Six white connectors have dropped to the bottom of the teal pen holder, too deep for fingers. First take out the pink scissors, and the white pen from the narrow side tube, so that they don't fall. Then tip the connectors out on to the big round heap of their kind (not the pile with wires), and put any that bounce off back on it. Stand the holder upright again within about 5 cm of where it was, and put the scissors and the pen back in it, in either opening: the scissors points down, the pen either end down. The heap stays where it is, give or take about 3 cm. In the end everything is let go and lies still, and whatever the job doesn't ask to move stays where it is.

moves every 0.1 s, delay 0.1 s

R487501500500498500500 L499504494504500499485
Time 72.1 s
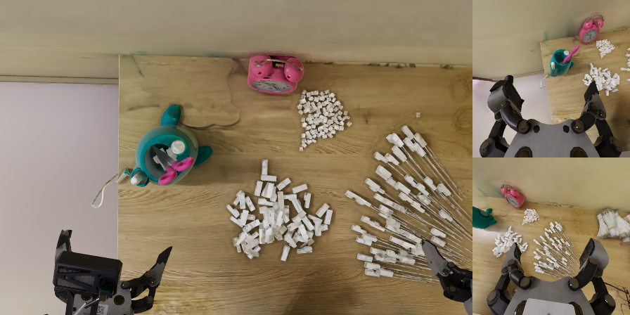C597 R596680218489560579599501513121e607678092 L477685215513562577599497486121e466673093

R474501500501496501500 L499508488509500499485
R455502500502494502492 L498515482509499499475
R445503499502492501492 L498516481509499498482
R437505498501490502489 L498515481510499498474
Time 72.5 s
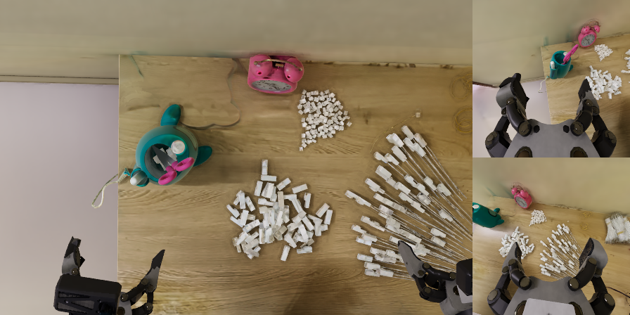C597 R584681218484558580598501519117e604678092 L477687211514551585599497486096e467671080

R436505498502491502493 L498516481510499498482
R435504499502491502491 L498518480509500498474
R434504499502490502494 L497518481509500499482
R435502500502491502491 L497517481509499499474
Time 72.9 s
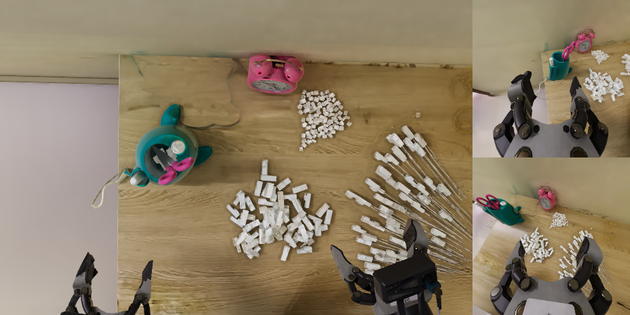C597 R561683217474556578595502530107e599679093 L476690206515537592599497485069e468666067

R436503499502491502493 L498517481509499498483
R435502499502491502491 L499517483508499498477
R436503498502491501494 L500516484507500498485
R436503500502490501489 L500510490504500499491
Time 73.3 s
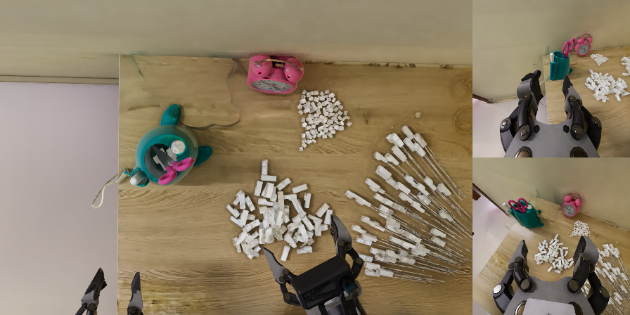C597 R532684216462553576590503543096e590678098 L475695199514520597599497486035e469662060

R437504501502491501491 L500506496
R443509511502493501494
R448513518501495501500
R466514521
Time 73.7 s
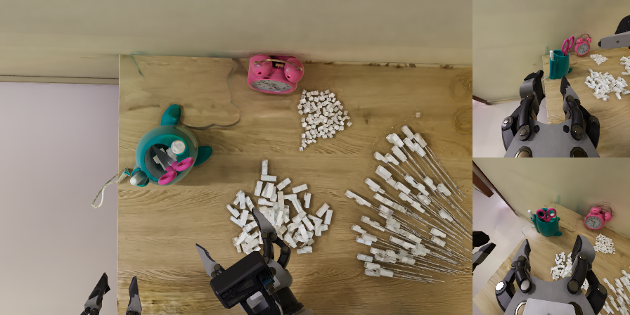C597 R508687219453550573585503553086e583677105 L475697197514518597599497486030e469661058

R477511520e494494526
R490506512e501497517
R497501504
hold
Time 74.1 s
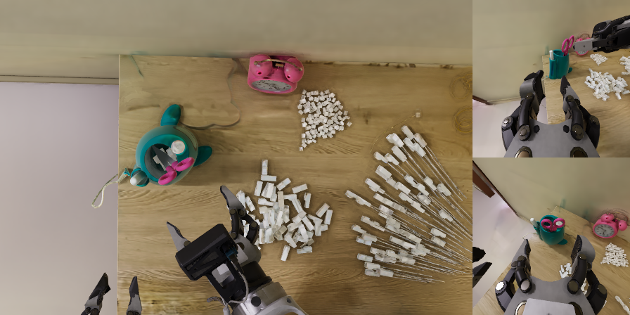C597 R500690225452550572584503554086e579675114 L475697197514518597599497486030e469661058

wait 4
R497506508
R493512515501500501500
R491513518
R489512518e498493522
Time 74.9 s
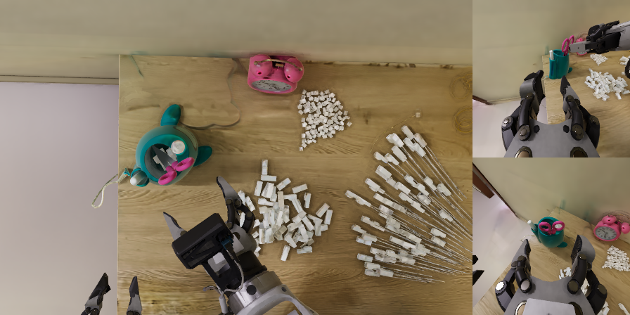C597 R498694229452549573584503554086e578674117 L475697197514518597599497486030e469661058

R488510518e498491524
R489509518
R489509515
R489507514
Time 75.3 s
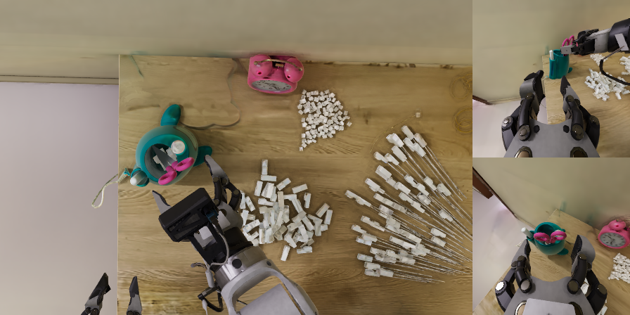C597 R495698235452549572584503554086e577671124 L475697197514518597599497486030e469661058

R493504509499500500460
R496500503500499500460e505497511
R498498500500499500460e507499507
R501500501501500499460
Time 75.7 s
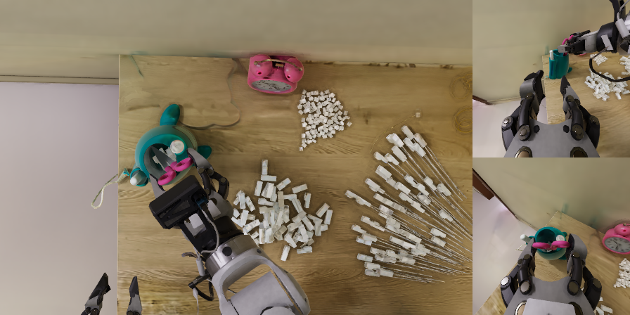C597 R491700238451549572584504554061e575668129 L475697197514518597599497486030e469661058

R501500501500500500460
R500500500500500500460
hold
R502486498
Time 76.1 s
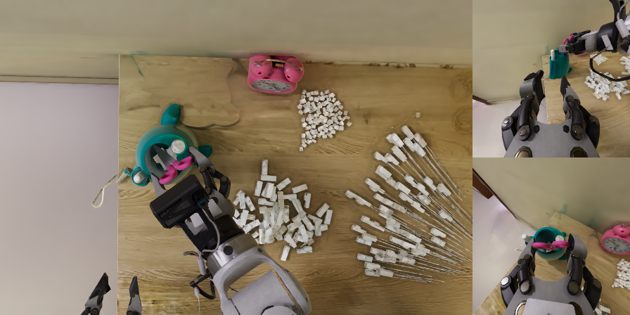C597 R492700239451549572584503555061e576668129 L475697197514518597599497486030e469661058

R503472497
R506453497
R508444496
R508437496e511498511
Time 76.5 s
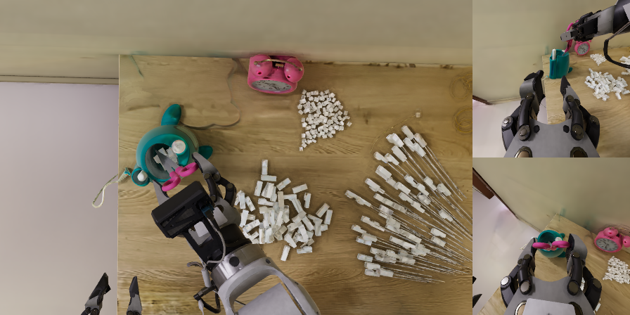C597 R494687237451550571584504554061e577669129 L475697197514518597599497486030e469661058

R508436496e510495516
R523449496
R538464495
R556493497 L502502509
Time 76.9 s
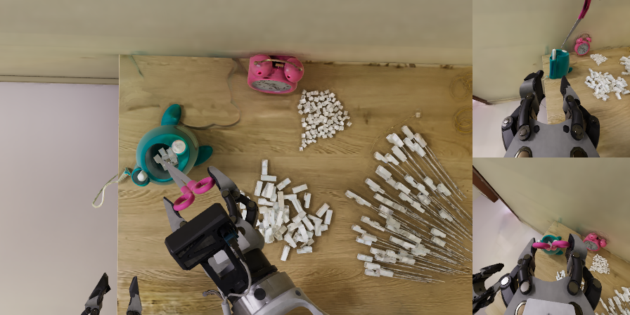C597 R500666234451549572584504555061e583669132 L475697197514518597599497486030e470661059

R562513496 L503503518
R567524496 L504503524
R567523495 L504503526
R567522496 L504503526
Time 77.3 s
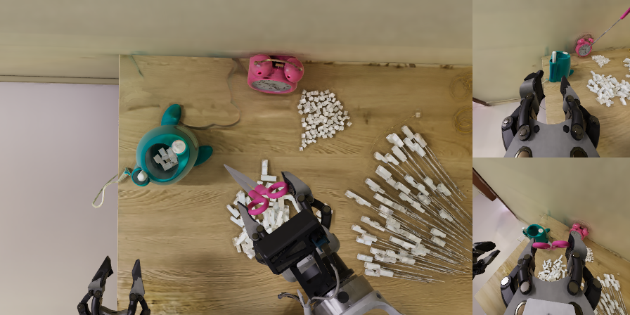C597 R520668233450549572583504555061e596673126 L476699203514518597599497486030e470664064

R567522496 L504503526
R565522495 L504504527
R564521495 L504504527
R550517496 L504503524
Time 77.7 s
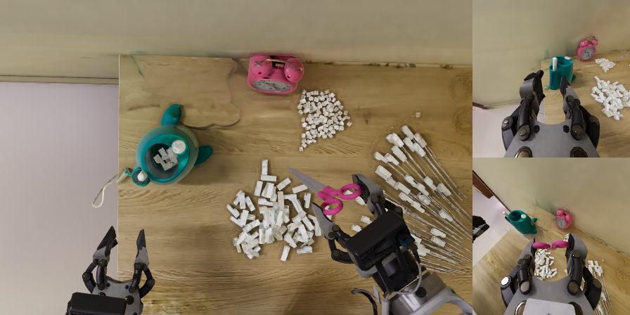C597 R546676231450548572583504555061e613675116 L478701214514518597599497486030e470669073

R539513498 L504502522
R519506498 L502501512
R508503500 L501500504
hold
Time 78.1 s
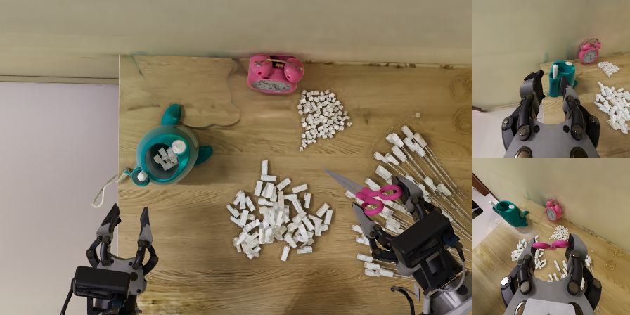C597 R562681230451549572584503554061e621673110 L479701222514518597599497486030e471672081

hold
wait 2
L503501510
L505502521
L506502525500500499504
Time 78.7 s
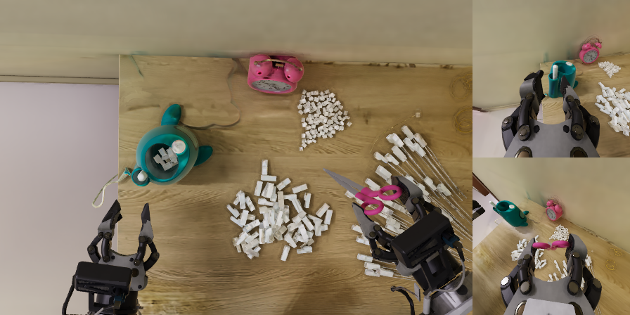C597 R561681230451549572584503554061e621673110 L479702223514518597599497486030e471672082

L505502525
L504503523
L504503522
L502502513500500500466
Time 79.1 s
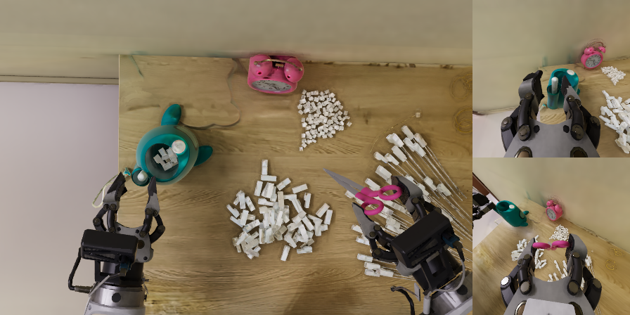C597 R562681230451549572584503554061e621673110 L481703233514518597599496486033e472674092

L501500505500500500466
L500500501500500500479
L500500500500500500490
L500501500500500500490
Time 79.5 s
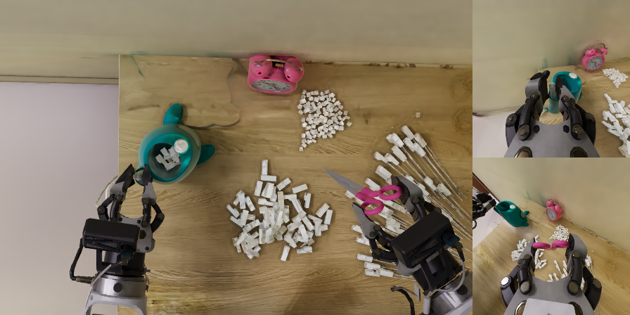C597 R562681230451549572584503554061e621673110 L482704236514518597599496486010e472674096

L500501500500500500490
hold
L500487500
L500473500
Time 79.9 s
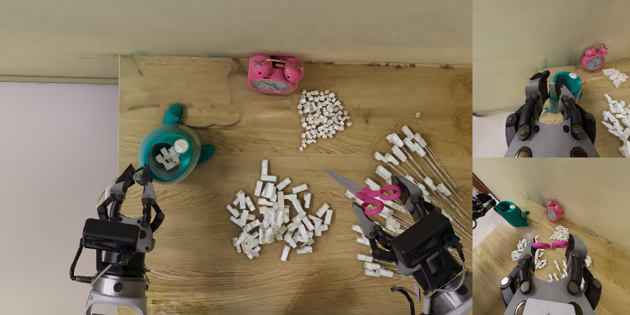C597 R562681230451549572584503554061e621673110 L482703236514519597599496486010e472674095

L501455502
L500448502
L500444502
L500445502
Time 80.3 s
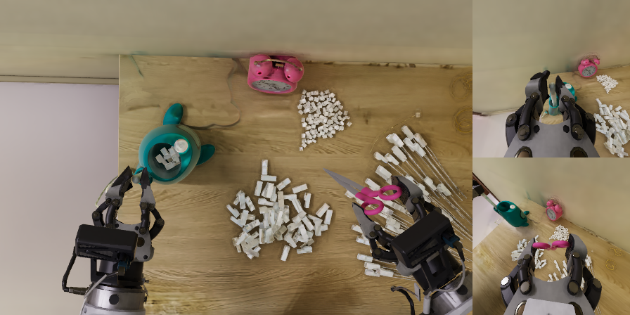C597 R562681230451549572584503554061e621673110 L482687237514520597599496486010e472674095

L500453502
L500461502
L499479501
L499490501
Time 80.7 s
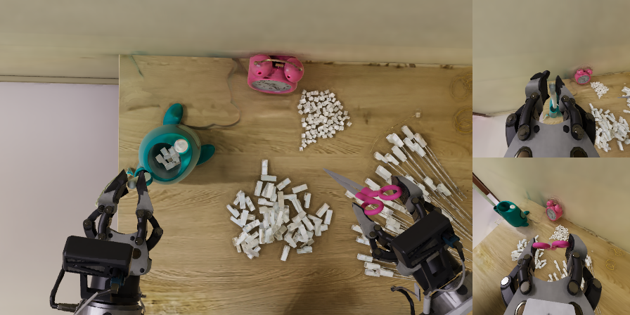C597 R562681230451549572584503554061e621673110 L483672237514519597599496486010e473674097

L499498500
L499498500
L499498500
L499498500
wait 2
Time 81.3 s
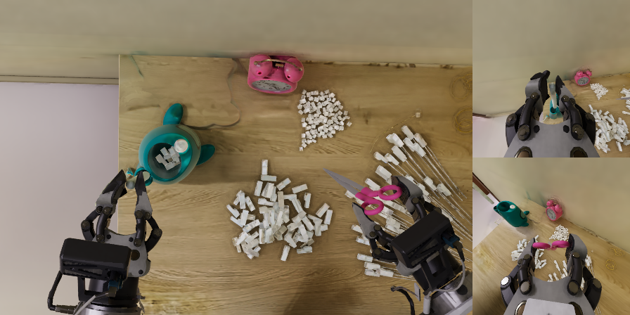C597 R562681230451549572584503554061e621673110 L483670237514518597599496486010e473674097

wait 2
L501504491492502503490
L502509481484503505490
L504517471477504508490
L507528463470505510490
L512537464470506510490
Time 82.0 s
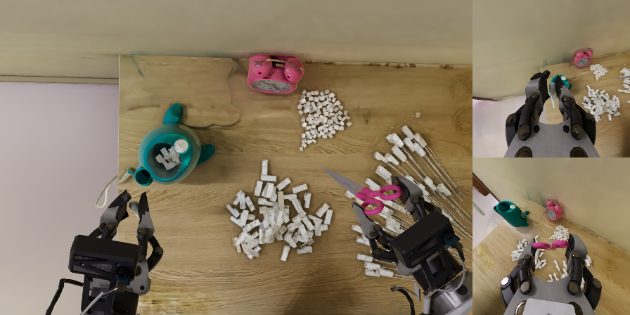C597 R562681230451549572584503554061e621673110 L483678227515547587598500483010e471674098

L514543469472506509491
L514550469471506509490
L514551469471506510491
L514551469471506510491
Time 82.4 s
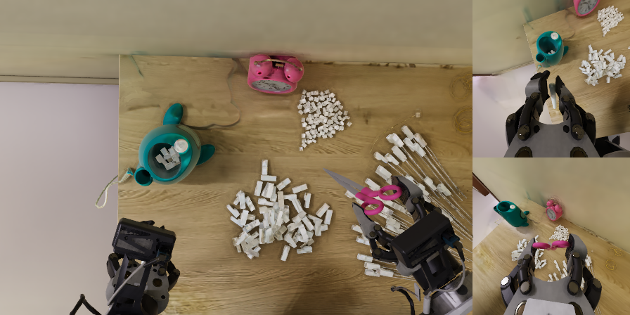C597 R562681230451549572584503554061e621673110 L488697211512581557597504474010e467672106

L515551469471506509491
L500557465469508515491e408439578
L495557466469508516491e461447572
L496543477477506512491
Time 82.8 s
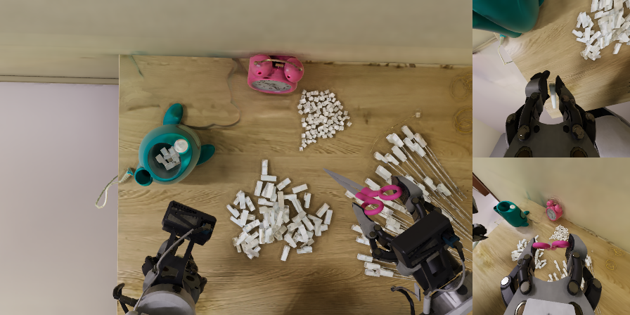C597 R562681230451549572584503554061e621673110 L495718196506599516594500465010e442660127

L500532485483504508491
L503527489489502505491e511490522
L501524494494501504491e509493515
L498523498497501502491
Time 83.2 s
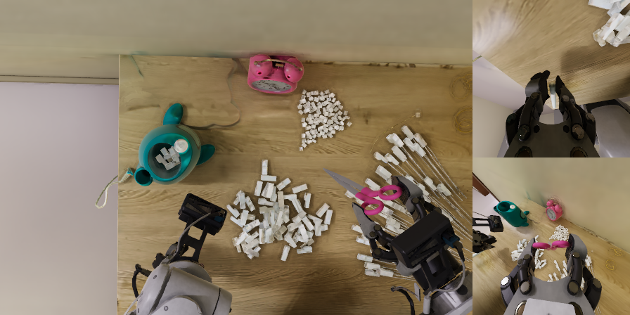C597 R562681230451549572584503554061e621673110 L496730189497600493592500461010e443652140

L498523499
L498514498
L499506497e500497504
Le499495504
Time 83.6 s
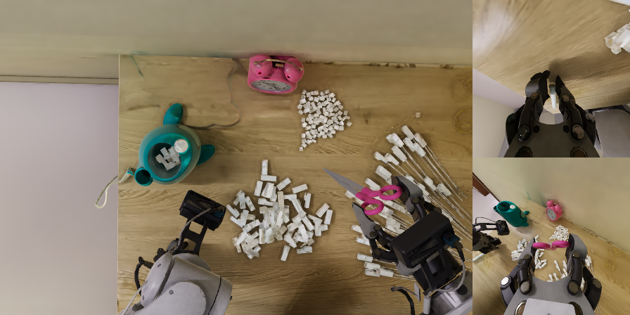C597 R562681230451549572584503554061e621673110 L496737188496600491592500460010e446652142

L496501501
L497501500
L497501500
L498501500
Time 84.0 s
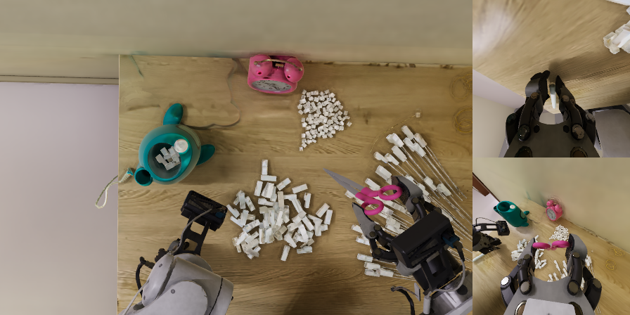C597 R562681230451549572584503554061e621673110 L496737188496600491591500460010e445652142

hold
hold
hold
hold
L500500500500500500519
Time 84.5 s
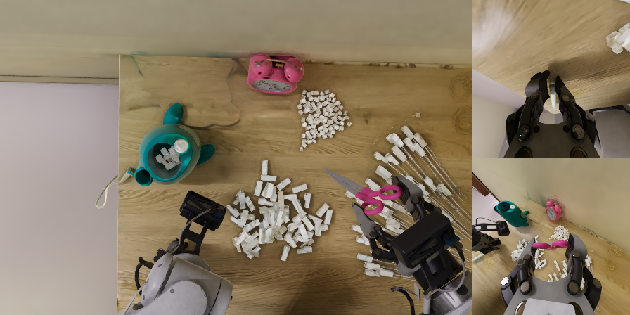C597 R562681230451549572584503554061e621673110 L496737188496600491592500460010e445651142

L500500500500500500519
L500485502506501496515
L500471504511503492500e466482492
L493471515520506485522e452479477
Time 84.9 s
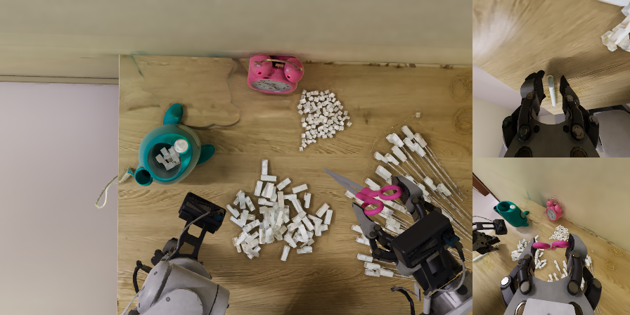C597 R562681230451549572584503554061e621673110 L496734189500600497591499459027e440650140

L484477525528508481522
L476485528530508479540
L474490530530508477531
L471494531530508477540
